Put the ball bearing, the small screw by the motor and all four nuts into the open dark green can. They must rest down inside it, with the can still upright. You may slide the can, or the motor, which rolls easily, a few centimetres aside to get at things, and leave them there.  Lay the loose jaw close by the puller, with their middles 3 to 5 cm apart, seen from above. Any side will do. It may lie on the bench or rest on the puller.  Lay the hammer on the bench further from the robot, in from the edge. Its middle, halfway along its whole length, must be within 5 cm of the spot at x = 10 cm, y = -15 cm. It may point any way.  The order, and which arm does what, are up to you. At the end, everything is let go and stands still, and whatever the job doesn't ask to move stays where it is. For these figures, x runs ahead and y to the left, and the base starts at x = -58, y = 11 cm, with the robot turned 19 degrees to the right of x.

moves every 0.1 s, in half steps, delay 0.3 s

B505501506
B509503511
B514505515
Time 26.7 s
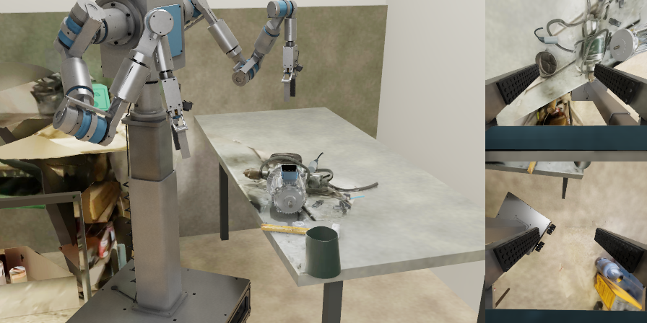C519 R463625612517598496528491405092e415598587 L550633799502600497470498405093e512602832 E500556

B517506518
B518507519
B518507520
B518507520
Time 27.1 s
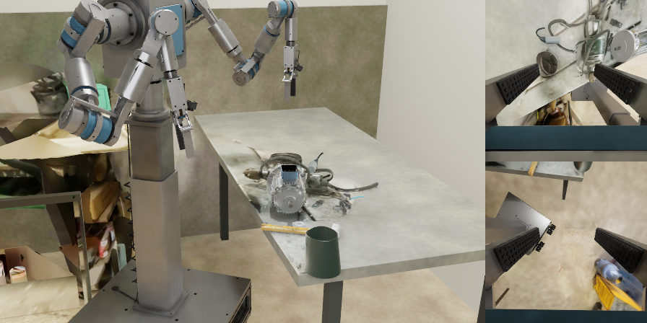C519 R468625613517598496530491405092e420598587 L551633802502600497472498404093e512602833 E500556

B518507520
B518507520
B518507520
B518507520
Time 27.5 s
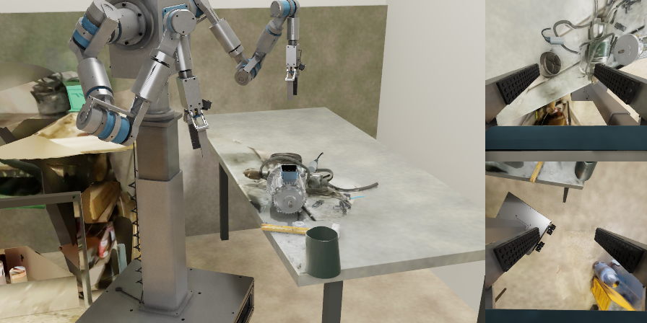C519 R478625615517598497534491406092e430598587 L554633807502600497476498403093e513602837 E500556

B518507520
B518507521
B518507521
B518507520
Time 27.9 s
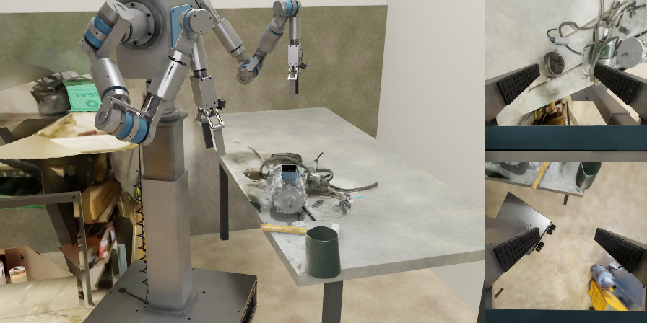C519 R488625617517598497538491408092e441598588 L556633812502600497480498402093e514602840 E500556

B518507520
B518507520
B518506520
B518506520
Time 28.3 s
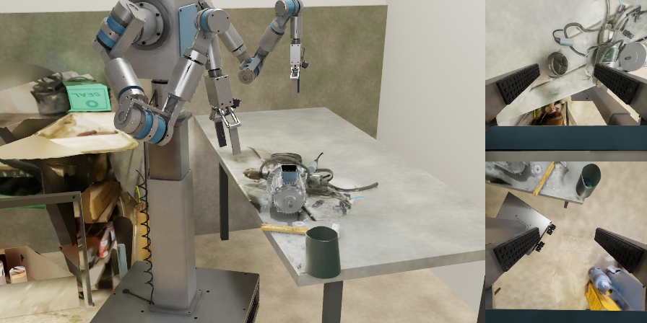C519 R497625620517598498541491409092e452598589 L558633817502600497484498401093e515602844 E500556

B518506520
B518507520
B518507521
B518507521
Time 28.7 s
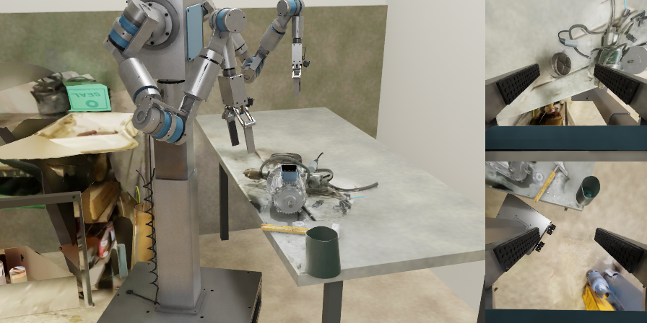C519 R507625623517598499545491411092e462598590 L559633822502600497487498401093e516602848 E500556

B518507521
B518507520
B518507520
B518507520
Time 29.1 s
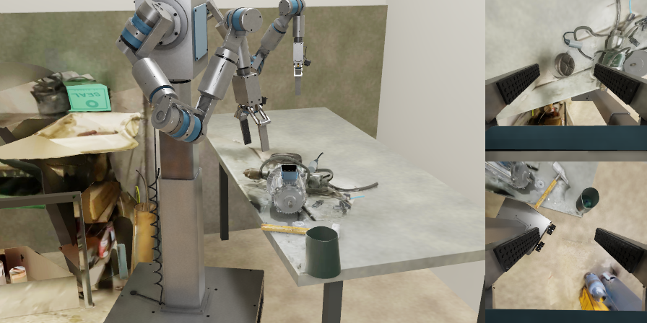C519 R516625626517598499548491413092e473598592 L561633828503600498491498400093e517602851 E500556

B518507520
B518506520
B518506520
B518506520
